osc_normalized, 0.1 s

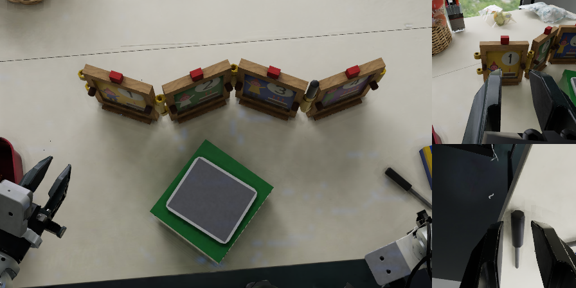R 164 -313 29, 7 -17 -98, 94 35 1, 24. L 279 217 200, 87 -44 -20, -45 -89 1, 25. Camera 85 14 946, 28 -2 -96, -6 -100 0

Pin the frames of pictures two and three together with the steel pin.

[0.003, -0.002, -0.017, 0.003, 0.002, 0.012, 0.39, 0.000, 0.000, 0.000, 0.000, 0.000, 0.000, 0.40]
